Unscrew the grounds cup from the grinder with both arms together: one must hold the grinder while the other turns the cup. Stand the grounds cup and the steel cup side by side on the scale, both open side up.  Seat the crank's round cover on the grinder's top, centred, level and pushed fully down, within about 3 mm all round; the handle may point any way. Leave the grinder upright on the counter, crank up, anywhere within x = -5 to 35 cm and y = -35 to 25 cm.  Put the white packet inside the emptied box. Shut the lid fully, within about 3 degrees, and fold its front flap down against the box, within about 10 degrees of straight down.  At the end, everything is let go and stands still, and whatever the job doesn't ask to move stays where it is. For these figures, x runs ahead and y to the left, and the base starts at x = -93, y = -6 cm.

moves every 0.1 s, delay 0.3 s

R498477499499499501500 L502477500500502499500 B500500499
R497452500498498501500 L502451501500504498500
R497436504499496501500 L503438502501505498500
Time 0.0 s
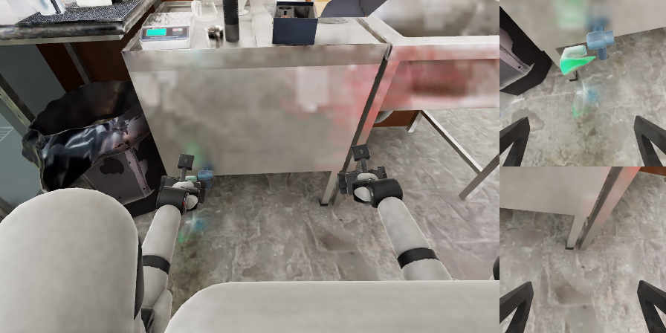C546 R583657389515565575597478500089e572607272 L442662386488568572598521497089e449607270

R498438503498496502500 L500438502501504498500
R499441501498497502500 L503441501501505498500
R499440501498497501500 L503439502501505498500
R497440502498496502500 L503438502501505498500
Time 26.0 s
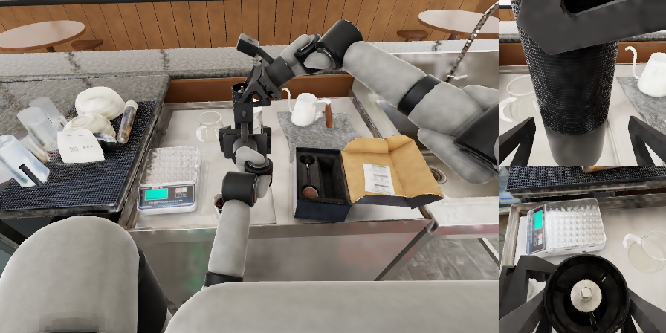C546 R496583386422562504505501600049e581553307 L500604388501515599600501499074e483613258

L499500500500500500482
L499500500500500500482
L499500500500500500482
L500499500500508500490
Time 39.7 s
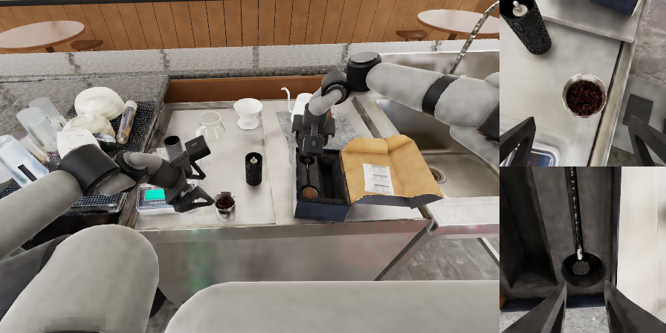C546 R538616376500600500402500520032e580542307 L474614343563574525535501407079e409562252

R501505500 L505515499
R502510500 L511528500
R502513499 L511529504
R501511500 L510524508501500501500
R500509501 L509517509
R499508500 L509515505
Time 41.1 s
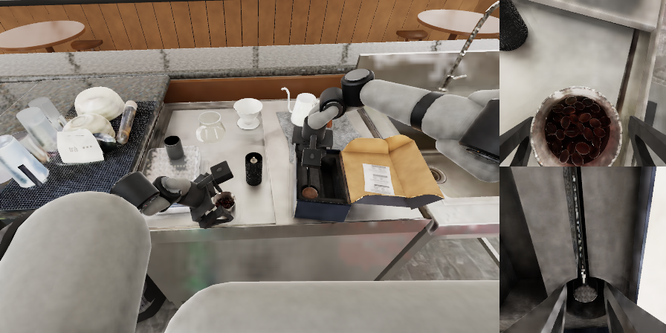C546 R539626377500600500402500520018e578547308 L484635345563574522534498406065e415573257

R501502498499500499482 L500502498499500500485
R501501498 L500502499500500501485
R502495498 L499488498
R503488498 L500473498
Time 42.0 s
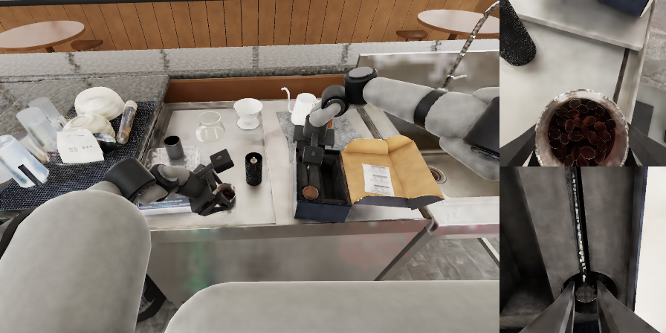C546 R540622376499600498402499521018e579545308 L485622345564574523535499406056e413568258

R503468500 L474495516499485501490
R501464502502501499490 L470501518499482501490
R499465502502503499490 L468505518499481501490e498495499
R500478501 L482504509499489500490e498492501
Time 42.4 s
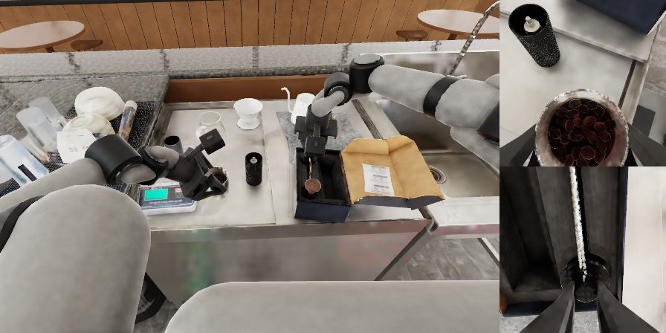C546 R539612376499600498402499521018e581539307 L476613352558574534550500414056e410560260

R493488501500507498490 L481502510499489500490
R484494499500514498490 L475499517500484500490
R486495498500508499490 L479501513500488501490
R485493499500509500490e495489500 L482502511499489500490
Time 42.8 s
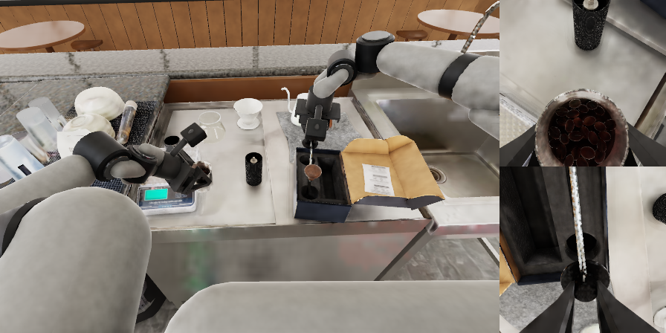C546 R538605377499600500404499528018e582535306 L469615356552574542564498423056e410560259

R480494500500515499490e493488501 L476501516499484499490
R485494501501510499490 L480501513500488500490
R479493499501509500490 L482499513500489500490
R476494499500515500490 L476500517500485500490e505508506
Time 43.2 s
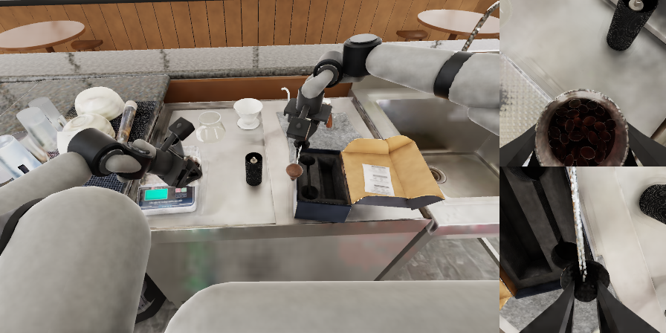C546 R531606377501600499412501547018e581533306 L457616364540575553580499440056e411563260

R481496497500509500490 L480499513500489500490
R480496496500508500490 L483499512500489500490
R478496498500515500490 L477501515499484500490
R483496497499509500490e489492503 L482502512499489500490
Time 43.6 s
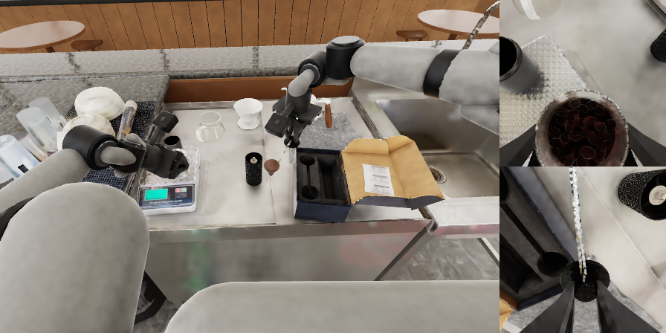C546 R524605377500600500419499559018e578532307 L449615369532574559588500453056e413566262

R478495496499508500490e485491503 L497506504500497499490
R476494500500515500490 L502511500
R473495500501518500490 L502511499
R471496498500517500490 L500507498
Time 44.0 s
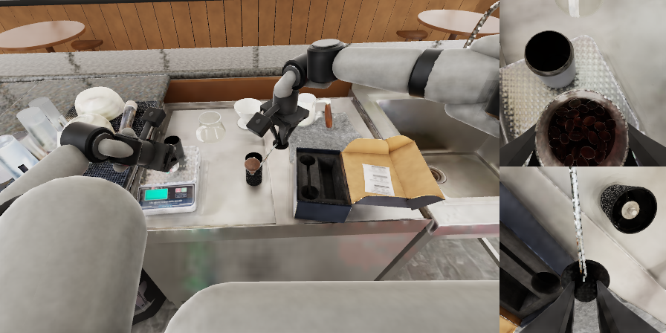C546 R517605376500600499430501572018e574532308 L443615373523574563594499466056e415569263

R470496498500517500490 L500503499
R471497498500517500490 L500503499
R482497498500509500490 L500503499
R488503498500505500490 L500502499
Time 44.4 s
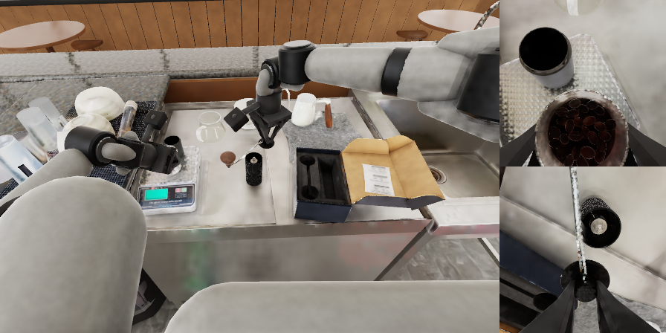C546 R506604376500600500456500590018e566532310 L443617373523574563594499466056e415570263

R493508500500507500490 L500502499
R496507500499505500490 L500503498
R496508497 L500503498
R499509499 L500502499e503505499
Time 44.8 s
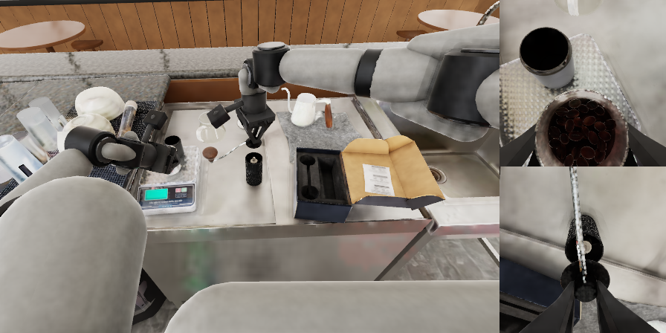C546 R505608376500600501466499594018e564536310 L447621374524574562594499465056e417573264

R501510500 L500502499e503505500
R500508499 L501502498
R499503499 L502502498
R499503499 L501501499
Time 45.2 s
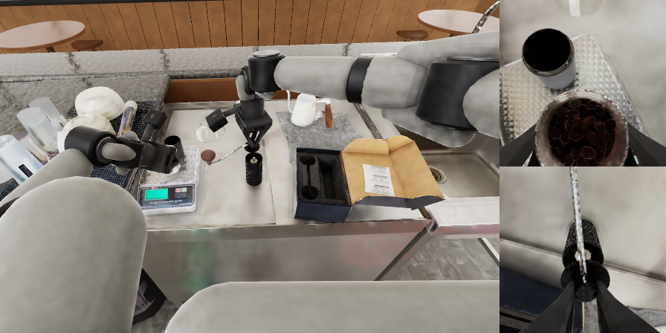C546 R504612376500600500467500594018e562538310 L446621374523574563594499466056e418574264

R500504500 L501502499
R500506500 L501502498
R500506500 L501502498
R499503499 L501502499
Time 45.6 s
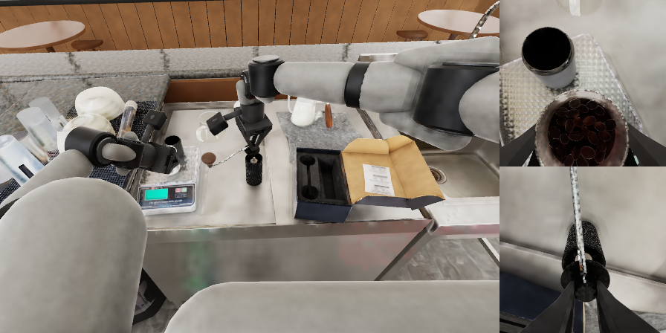C546 R504614376500600500467500594018e562539311 L447621374524574563594499466056e418574264

L501502499
L501502498
L501502498
L500502498
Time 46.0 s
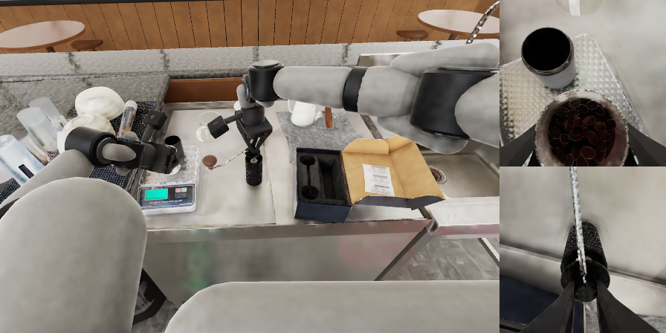C546 R505615376500600500467500595018e561540311 L447621374524574563594499466056e418574264

L501502498
L501502498
L500502498
L500502498
L501502498
L501501499
hold
L500502498
L500503498
L501502498
R501501500 L501508498
R502503500 L501514499
R503503500 L502513499
R504504500 L501511498
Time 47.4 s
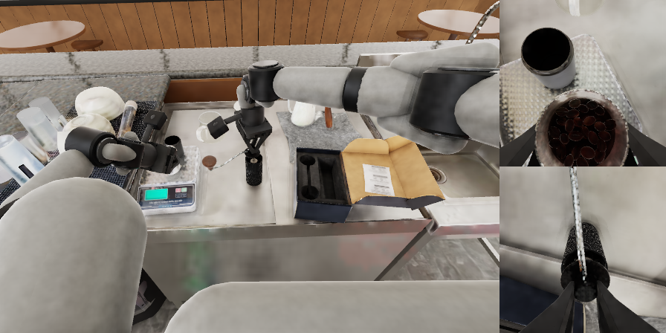C546 R504616376500600500467500594018e561540311 L447621374523574563594500466056e418575264

R503504500 L501506499499500501514
R503505501 L501504499
R503505501 L502502499500501500517
R503505501 L500503498499501501508
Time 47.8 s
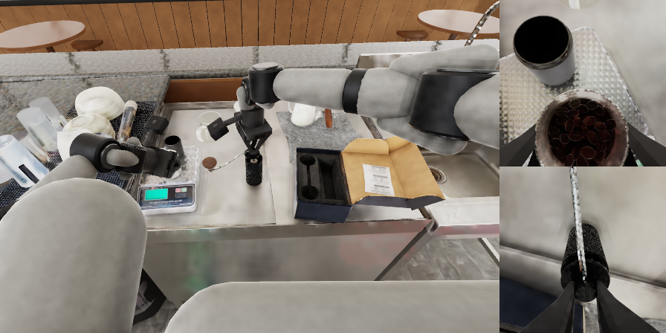C546 R504617376500600500466500594018e561541311 L447625374524574563594499465062e419576264

R503505501 L498493493
R502505500 L497483489
R501504500502500500506 L495477488
R501502501504500501500 L494481487
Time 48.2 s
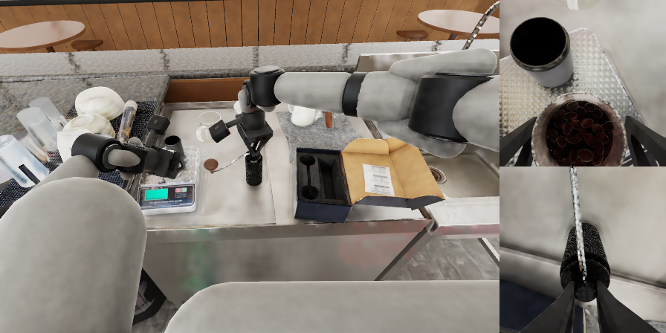C546 R505619376500600500466500594018e562542311 L447624374524575562594499465073e418575264

R502502501504501502514 L496486486498501500500
R503502500503501502510 L497486487499502500500e495495491
R505509495501501501505 L498488492499507500500
R507515492 L501492495498511500500
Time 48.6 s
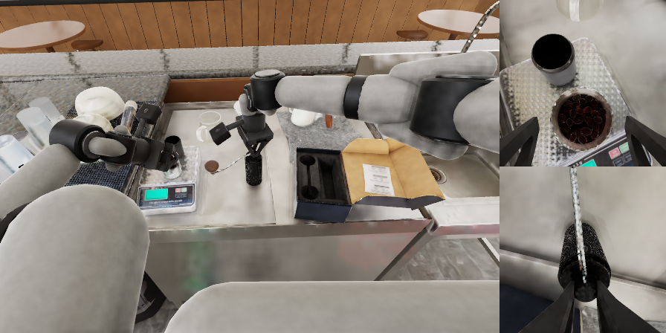C546 R505620377499600505465495594022e563542310 L445613370524574563594499465073e415571261

R507514492 L499493500499514500500
R506513492 L495492505501515501500
R506512492491502497500 L495493506501516501500
R507511492485502494500 L498494506500518500500
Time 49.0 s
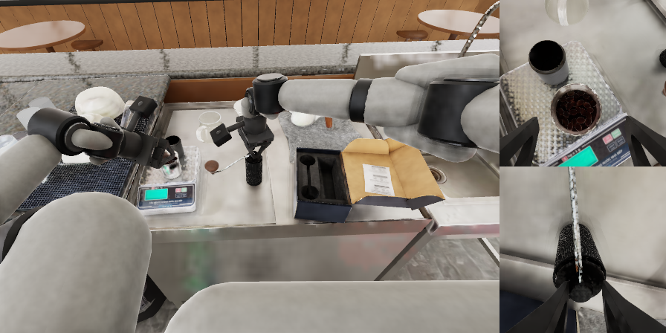C546 R505620377497600509465491593028e563543310 L445607369535573558586498450073e412564260

R506510491488501495500 L497494506500518500500
R504509492494501498500 L497491507501517500500
R505509491496501499500 L498494504501510501500
R504506493497501500500 L499496503500506501500
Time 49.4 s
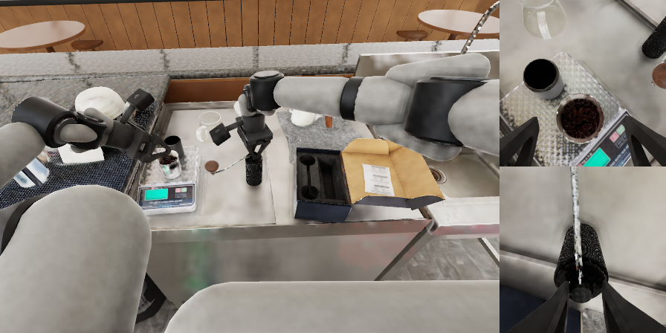C546 R501617377501600500464500593028e558540312 L441602371548572550574498433073e408554261

R503503494 L501500501500506500500
R505502496499501500500 L499500501500506499500
R505499497 L499499501500506500500
R504497499500501501500 L500500501499507500500
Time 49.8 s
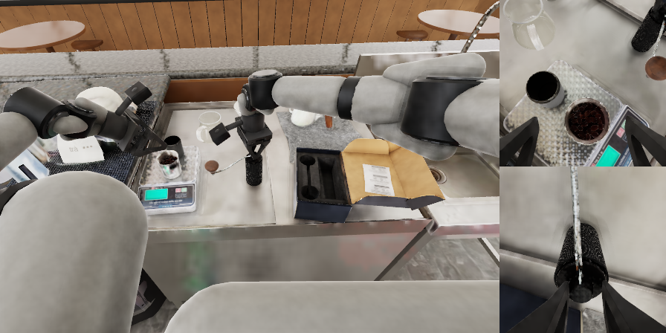C546 R501617377501600500464500593028e557539312 L441599373553572545565500424073e409551263

R502496501 L501500501499506500500
R502497501
R502498500
R502498500 L500504498
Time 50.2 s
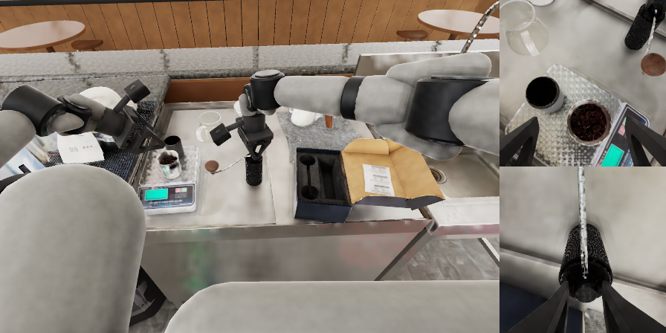C546 R502617376500600500464500593028e558539311 L440598374557571541559500419073e409552265

R502498501 L500504498
R501498501 L500502499
R501498501 L500502499
R502498501 L500502499
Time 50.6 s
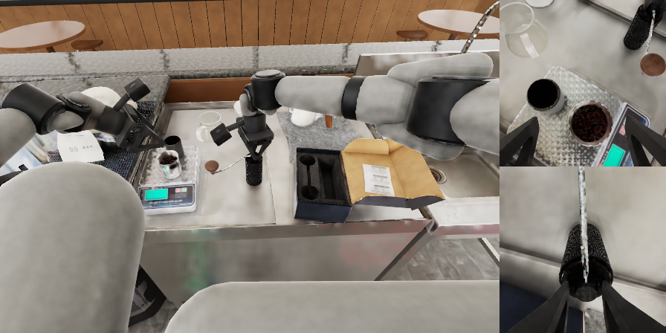C546 R502617376500600500464500593028e558539311 L440598374557571541558500419073e410552265

R502498500 L500502498
R502498500
R501498501
R501498501
R502498501
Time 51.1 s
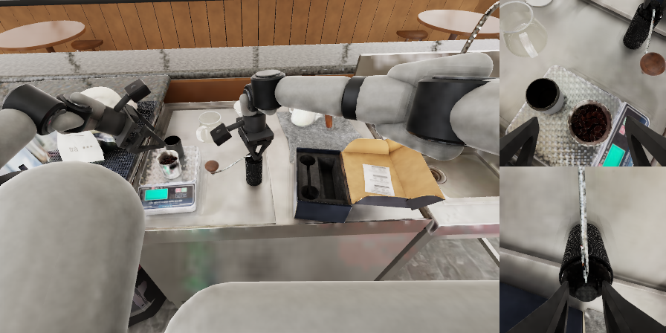C546 R502617376500600500464500593028e559538311 L440598374557571540558500418073e410552265

R502498500
R502489500
R501479501
R516473497
R531473492
R543478493500501499505
R545485493500500498505
R537488493500499499500
